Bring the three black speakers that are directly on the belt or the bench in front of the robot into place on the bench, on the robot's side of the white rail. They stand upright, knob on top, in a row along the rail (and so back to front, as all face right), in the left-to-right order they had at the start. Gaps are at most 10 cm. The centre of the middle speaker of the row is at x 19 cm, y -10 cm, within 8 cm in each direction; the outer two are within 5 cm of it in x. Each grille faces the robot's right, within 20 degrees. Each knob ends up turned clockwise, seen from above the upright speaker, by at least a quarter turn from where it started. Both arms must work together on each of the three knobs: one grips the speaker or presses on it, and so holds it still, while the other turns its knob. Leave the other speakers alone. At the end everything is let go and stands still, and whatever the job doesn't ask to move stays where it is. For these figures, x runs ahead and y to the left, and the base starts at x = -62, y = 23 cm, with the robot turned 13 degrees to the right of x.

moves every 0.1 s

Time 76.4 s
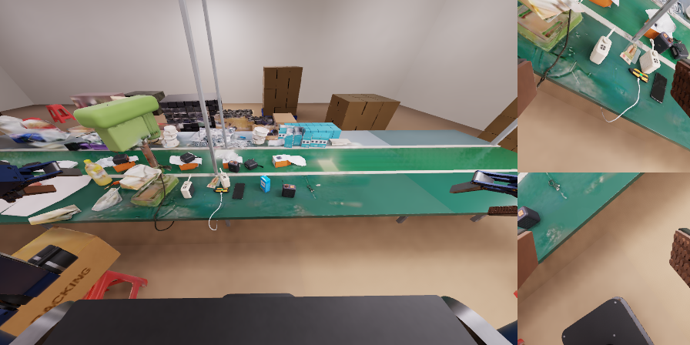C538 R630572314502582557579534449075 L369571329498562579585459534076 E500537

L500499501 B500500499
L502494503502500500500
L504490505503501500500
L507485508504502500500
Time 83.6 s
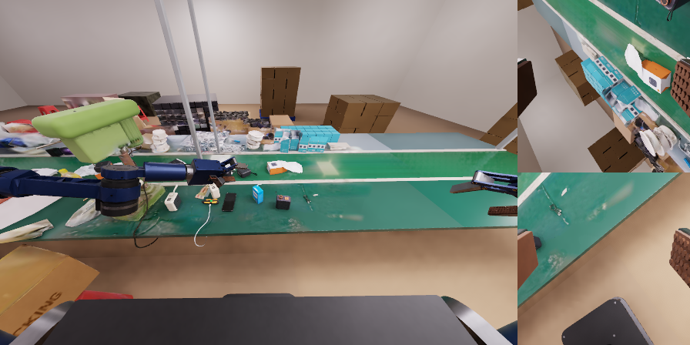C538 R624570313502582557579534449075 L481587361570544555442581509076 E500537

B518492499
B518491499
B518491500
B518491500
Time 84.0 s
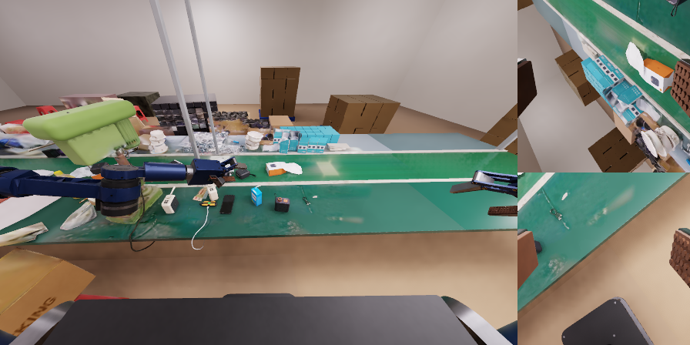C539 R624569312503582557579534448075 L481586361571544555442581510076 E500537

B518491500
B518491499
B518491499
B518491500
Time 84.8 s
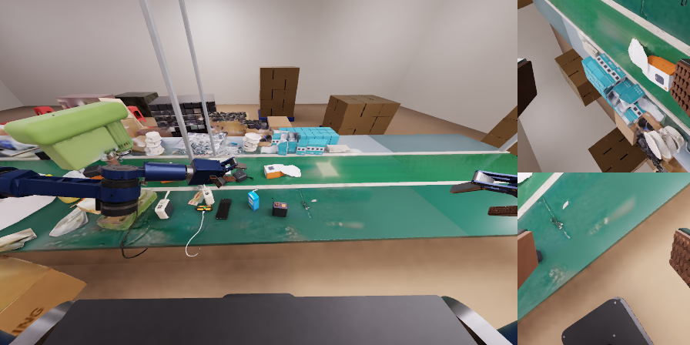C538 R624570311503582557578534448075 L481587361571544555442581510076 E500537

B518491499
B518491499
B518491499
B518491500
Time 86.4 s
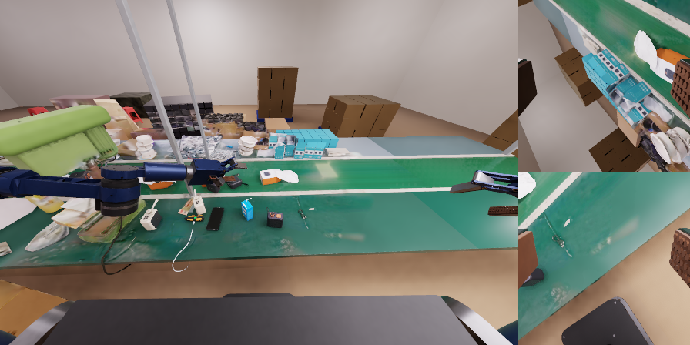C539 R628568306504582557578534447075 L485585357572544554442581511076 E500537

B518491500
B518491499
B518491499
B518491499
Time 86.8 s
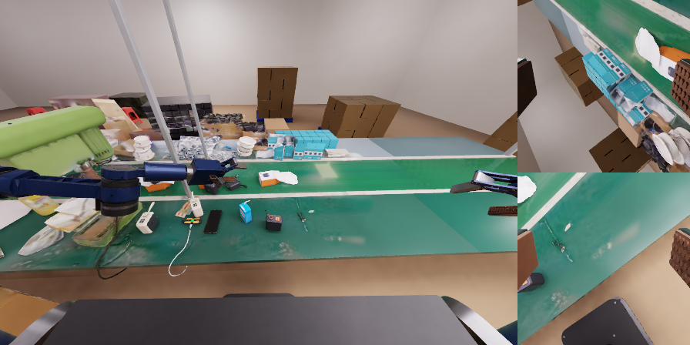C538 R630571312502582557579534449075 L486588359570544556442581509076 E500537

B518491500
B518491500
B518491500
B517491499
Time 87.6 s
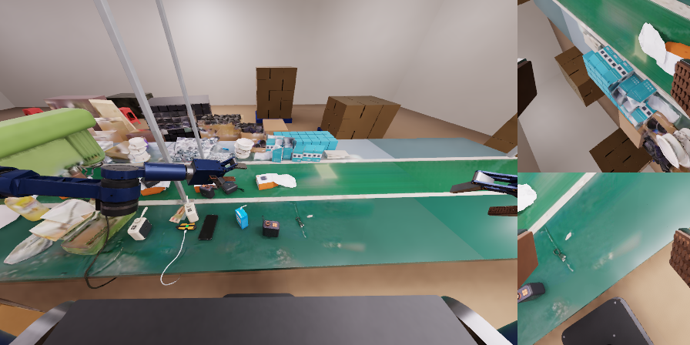C539 R627571309503582557578534448075 L484588359571544555442581510076 E500537

B518491500
B518491500
B518491500
B518491499
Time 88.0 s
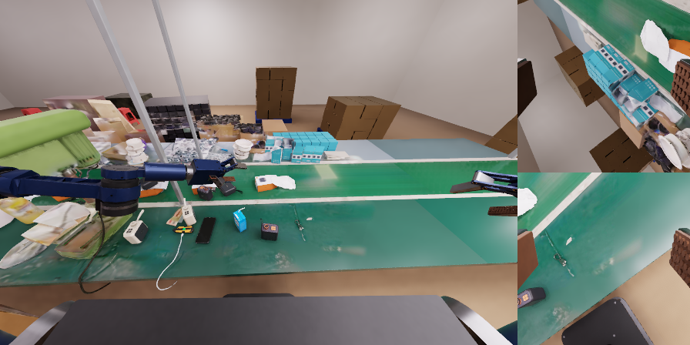C538 R626564308503582557578534448075 L483581358571544555442581510076 E500537

B518492499
B518492499
B518492500
B517491500
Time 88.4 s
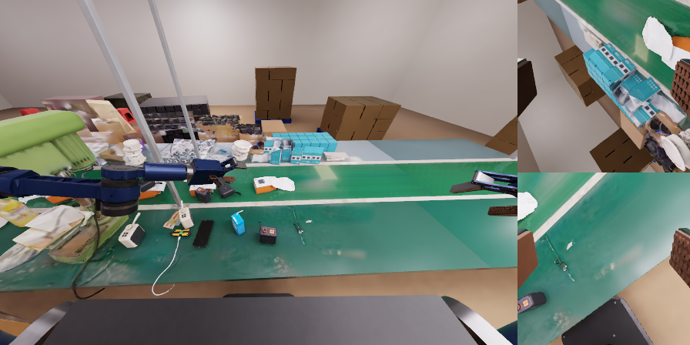C538 R627568311503582557578534447075 L484585361571544554442581510076 E500537

B517491499
B517491499
B518491500
B518491500
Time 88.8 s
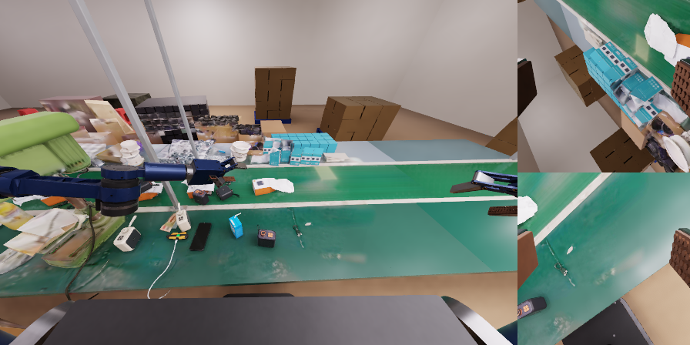C538 R624567311503582557578534447075 L481584361571544554442581510076 E500537

B518491499
B518491499
B518491500
B518491499
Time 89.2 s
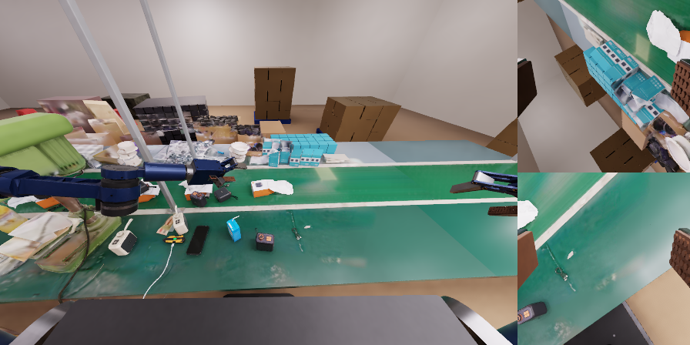C538 R626566310503582557578534447075 L483583360571544554442581510076 E500537

B518491499
B518491500
B518491500
B518491499
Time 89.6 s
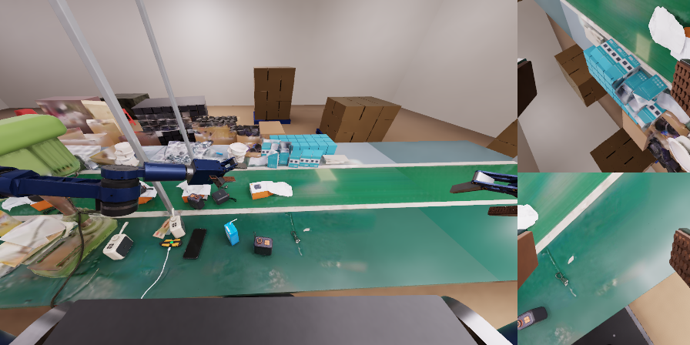C538 R629570310503582557578534448075 L486587359571544555442581510076 E500537

B518491499
B517491499
B517491500
B517491500
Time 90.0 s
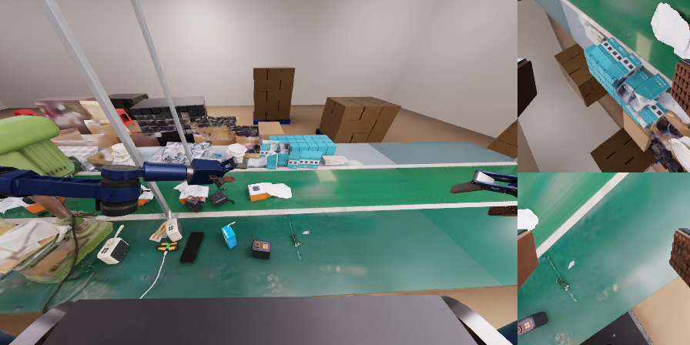C538 R629570310503582557579534448075 L485587359571544555442581510076 E500537

B518491500
B518491499
B518491499
B518491499
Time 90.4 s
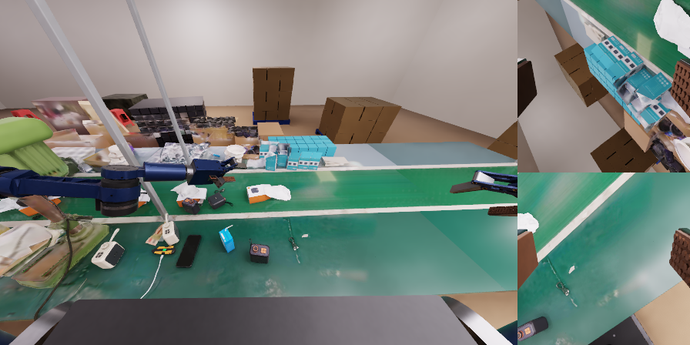C538 R627569310503582557579534448075 L484586359571544555442581510076 E500537

B518492500
B518492500
B518491500
B518491499
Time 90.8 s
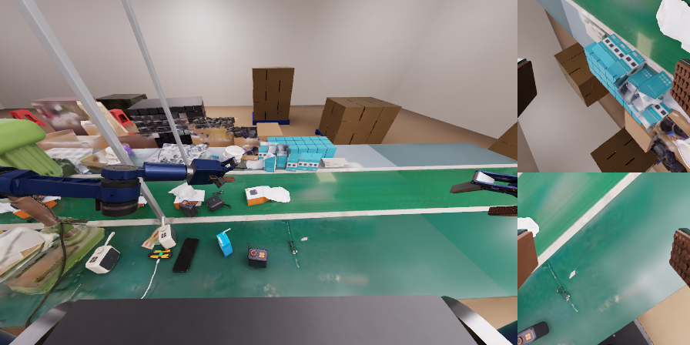C538 R627571310503582557578534447075 L484588360571544554442581510076 E500537

B518491499
B518491499
B517491499
B517491500
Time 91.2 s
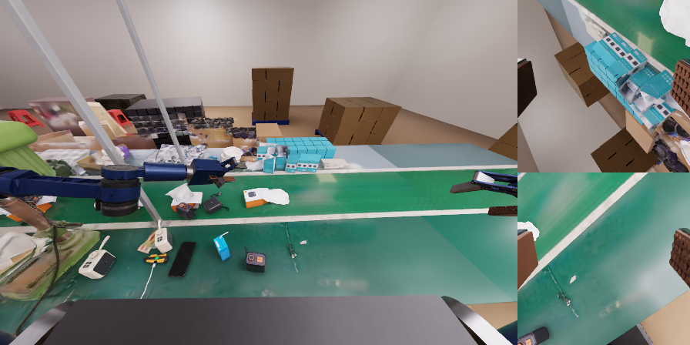C537 R627565312503582557578534448075 L484582362571544555442581510076 E500537

B517491500
B518491500
B518491500
B518491499
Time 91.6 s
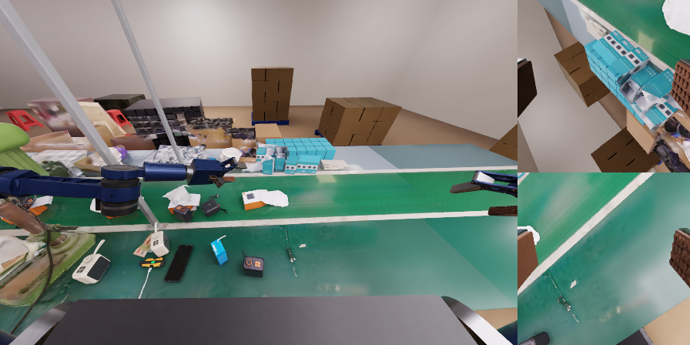C538 R626571308503582557578534448075 L483588358571544555442581510076 E500537

B518491499
B518491499
B518491500
B518491500
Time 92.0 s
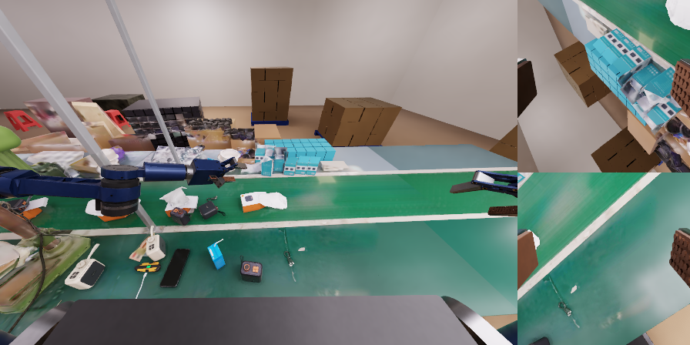C538 R627570311503582557578534448075 L484587361571544555442581510076 E500537

B518491499
B518492499
B518492499
B517492499
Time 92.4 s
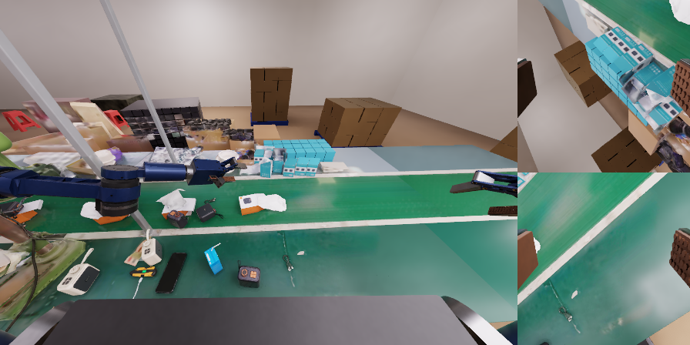C538 R626570307503582557578534448075 L483587357571544555442581510076 E500537

B513493500
B508495500
B504497500
hold
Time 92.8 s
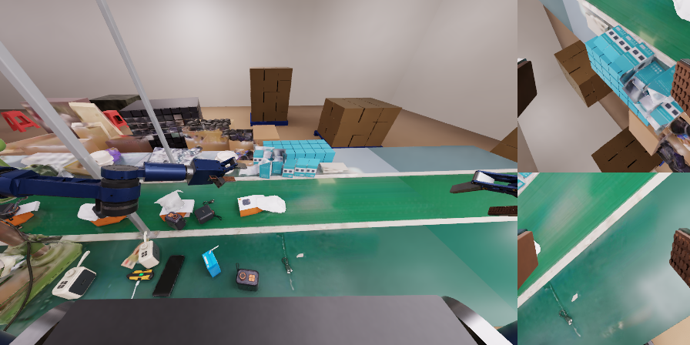C538 R626569311503582557579534448075 L483586360571544555442581510076 E500537

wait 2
L498502505499498500500
L494509517495493500500
L489519532491487499500
L484530545487482497500
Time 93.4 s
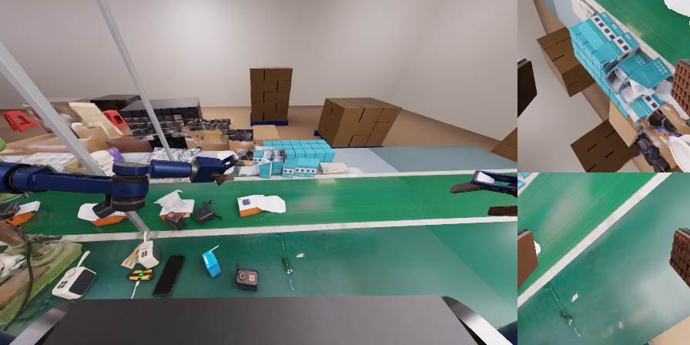C538 R626569311503582557579534448075 L479592371563549560443582493076 E500537

L478541553484477497500
L473550556482472497500
L470558554481468496500
L467565547481465497500
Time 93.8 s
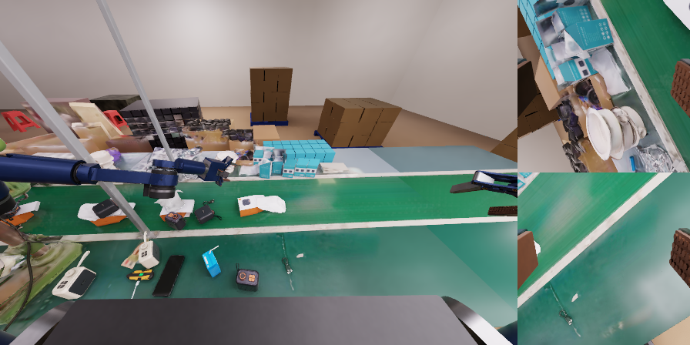C538 R626569311503582557579534448075 L465614395536564568461577448076 E500537

L464570536481463497500
L465571523482462497500
L465570510483462499500
L468566496485463501500
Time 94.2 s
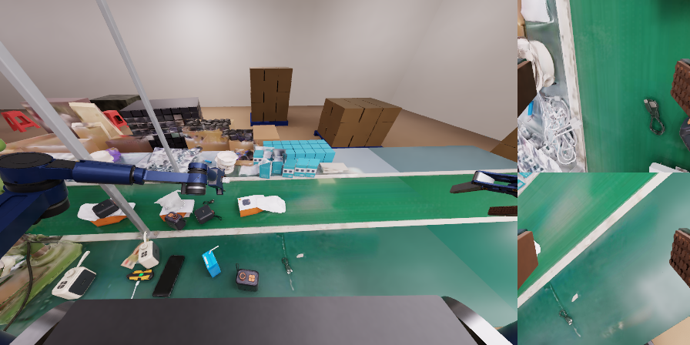C538 R626569311503582557579534448075 L448644403500580559504559420076 E500537

L471560485487464502500
L475552475489466503500
L480544469491470504500
L485535468493474504500
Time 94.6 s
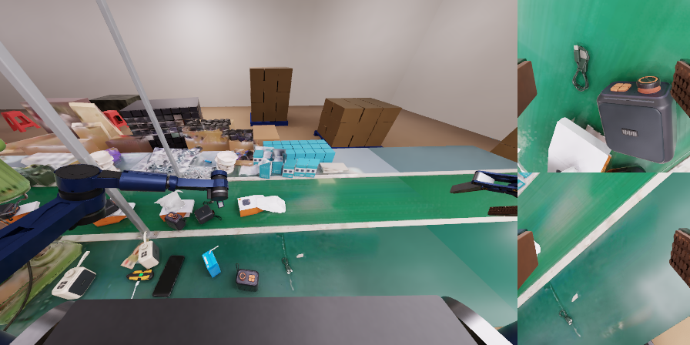C538 R626569311503582557579534448075 L437663395473587541539549422076 E500537

L489526470494479504500
L493517476496486503500
L497509486498492502500
L499503495499497501500
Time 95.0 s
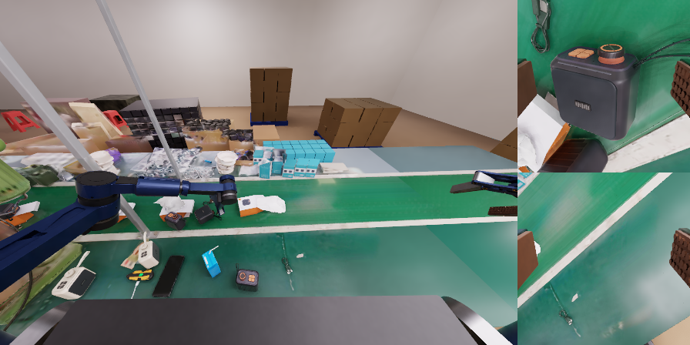C538 R626569311503582557579534448075 L434671385461588528554547430076 E500537

hold
hold
hold
hold
L499506502500499500463
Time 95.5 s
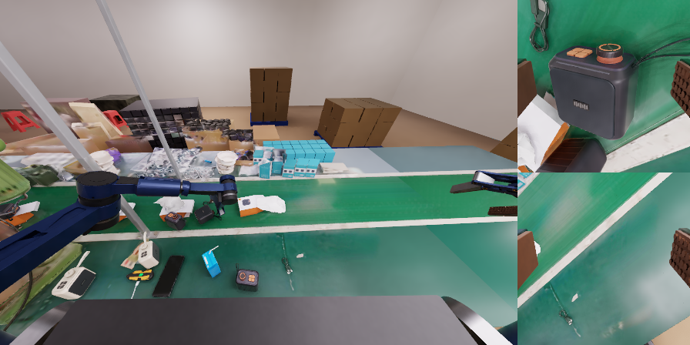C538 R626569311503582557579534448075 L433671385461588528554547430071 E500537

L499512504500498500463
L500513503500498500472
L500512503500499500492
L500508502
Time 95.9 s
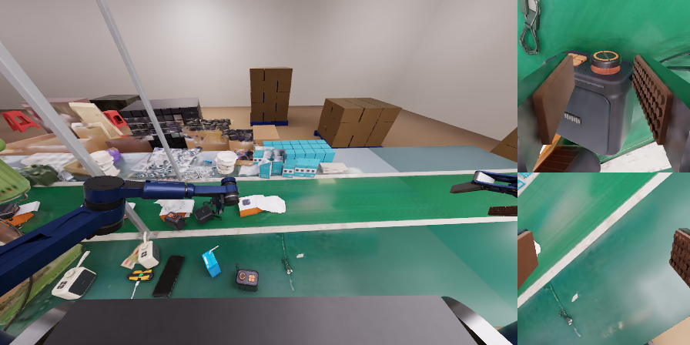C538 R626569311503582557579534448075 L433676386460588527556546432037 E500537

L499507502
L497508502
L496508502
L497507502
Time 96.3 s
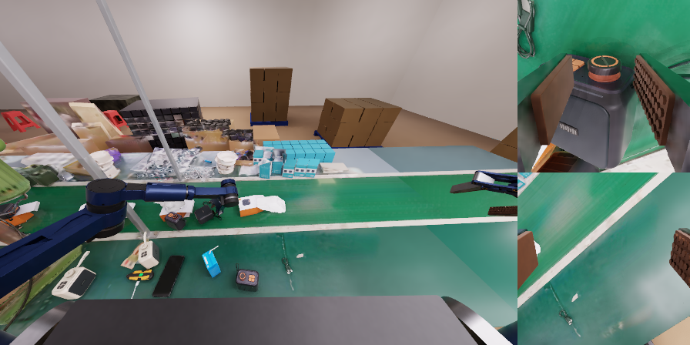C538 R626569311503582557579534448075 L432679387460588527556546432038 E500537

L497506502
L497506501
L498505501
L498505501
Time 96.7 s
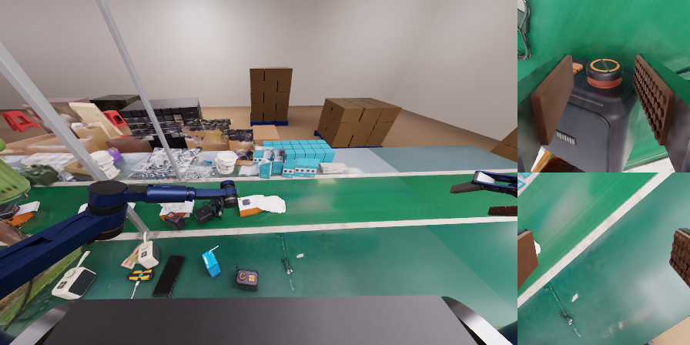C538 R626569311503582557579534448075 L431681388460588527556546432038 E500537

L498504501
L498504501
L499503501
L499503501
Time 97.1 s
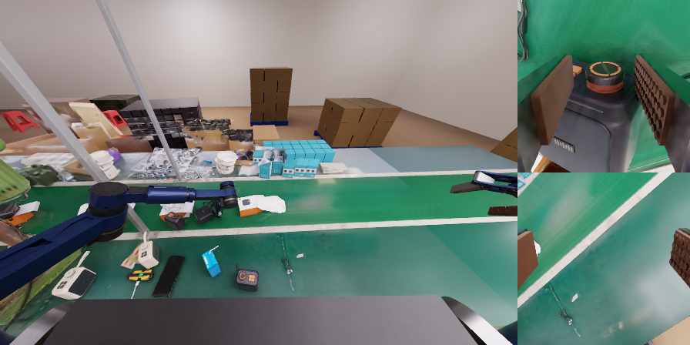C538 R626569311503582557579534448075 L430683388460588527556546432038 E500537

L499503501
L499502500
L499502500
L499502500
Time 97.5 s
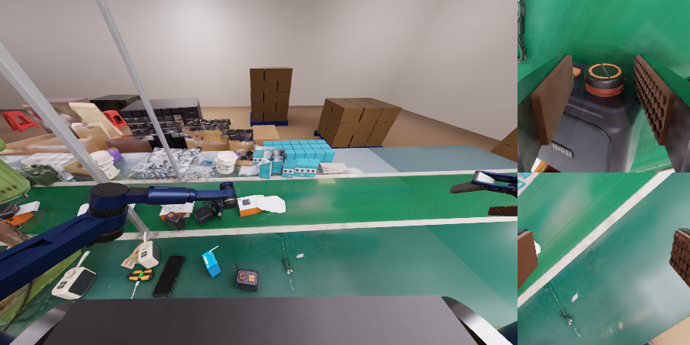C538 R626569311503582557579534448075 L430684389460588527556546432038 E500537

L499502501
L499502501
L499502500
L500502500
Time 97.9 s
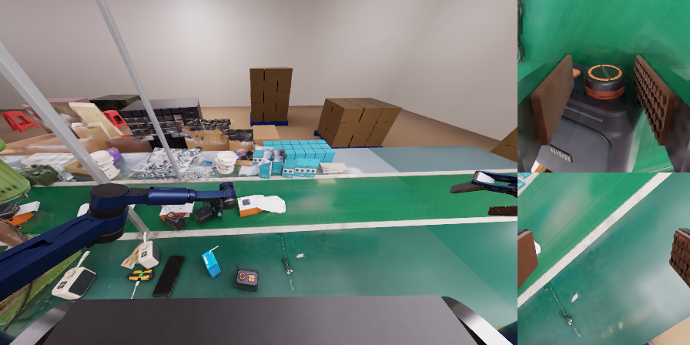C538 R626569311503582557579534448075 L429685389460588527556546432038 E500537

L500502501
L499502501
L499502500
L499502500
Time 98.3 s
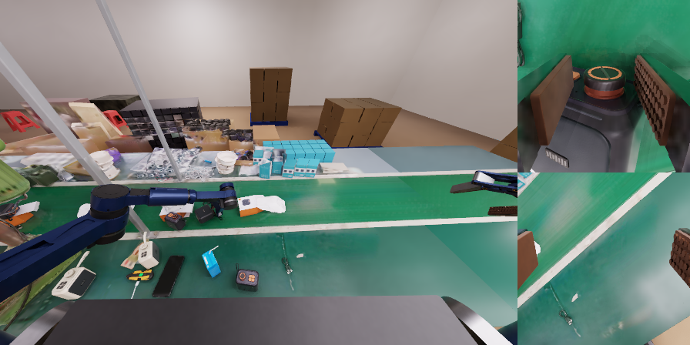C538 R626569311503582557579534448075 L430685389460588527556547432038 E500537

L499501500500499500462
L500501500500499500461
L500501499500500500472
L500500499500500500476
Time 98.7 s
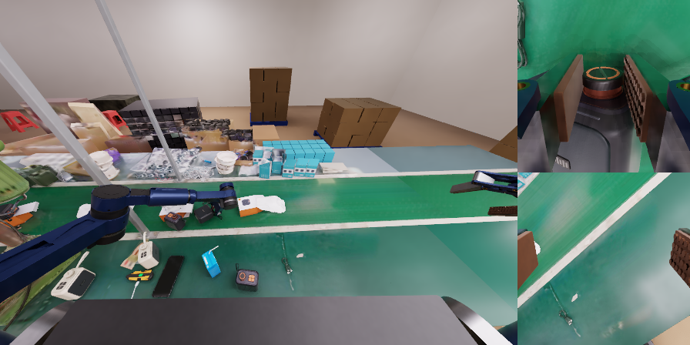C538 R626569311503582557579534448075 L429685390459587527556547432025 E500537

L500501499500500500476
L501500500500500500476
L500500500
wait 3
L501496501502498497490
L503492503505496493490
L503490505508495491490
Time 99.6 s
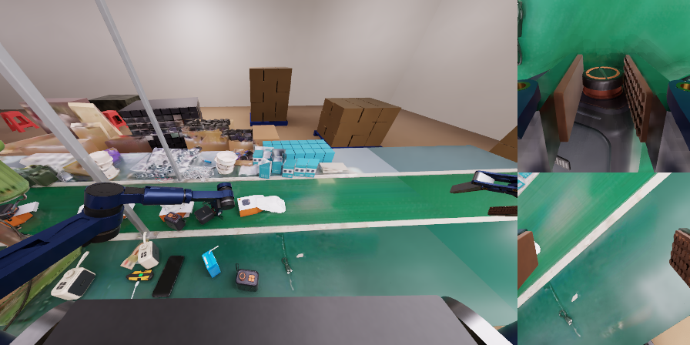C538 R626569311503582557579534448075 L430684390464589529562546437025 E500537

L502488506510494490490
L502487505510493490490
L502487504510493490490
L501488503511494490490
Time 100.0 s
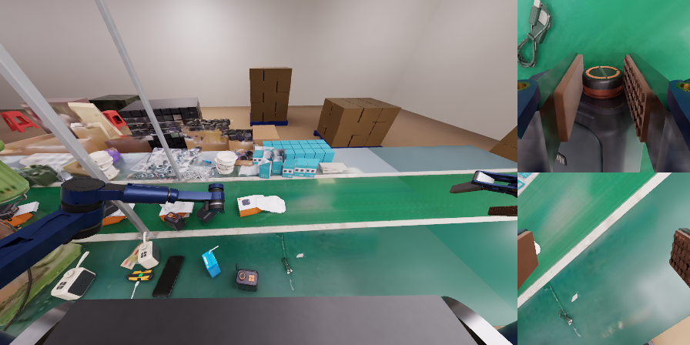C538 R626569311503582557579534448075 L432679392474588541576544452025 E500537

L499488502511494490490
L498489500511493491490
L497489498512493491490
L498490496512494491490
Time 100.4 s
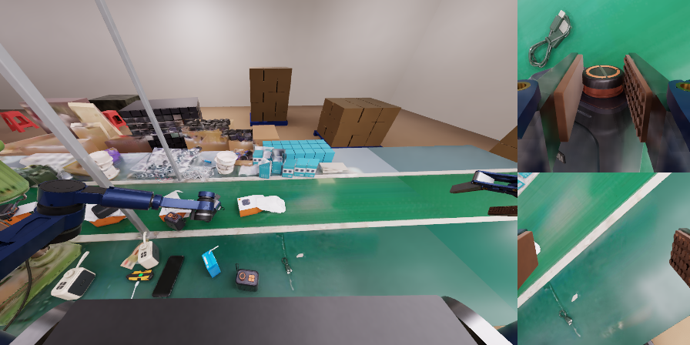C538 R626569311503582557579534448075 L432675392481583552585540466025 E500537

L497491496512494492490
L498492496512493493490
L499492495512493493490
L500492493512494493490
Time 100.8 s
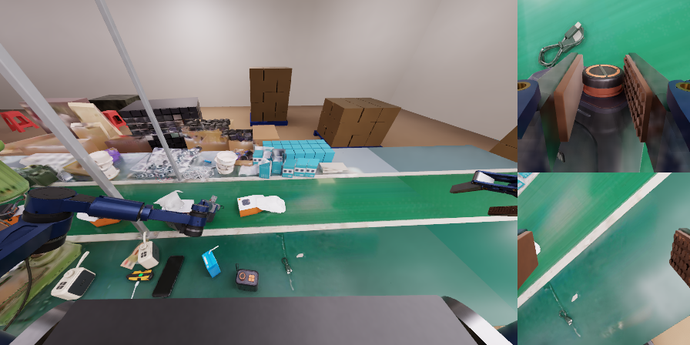C538 R626569311503582557579534448075 L432671390484574565592534483025 E500537

L499493493513494493490
L499494492513494493490
L500495491513495494490
L498496489513498494490
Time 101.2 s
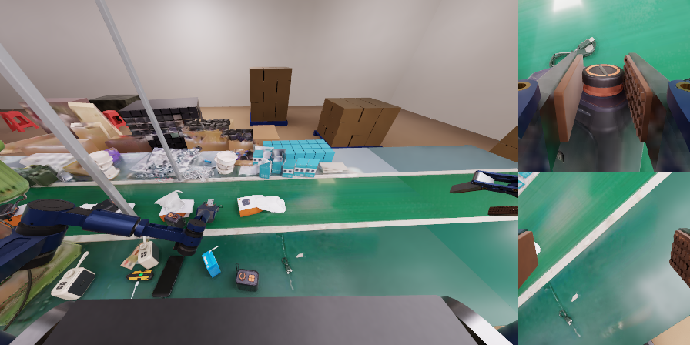C538 R626569311503582557579534448075 L431667387485560579597525499025 E500537

L496497487513500494490
L495499491508500497490
L495499491508500497490
L495496490511500494490
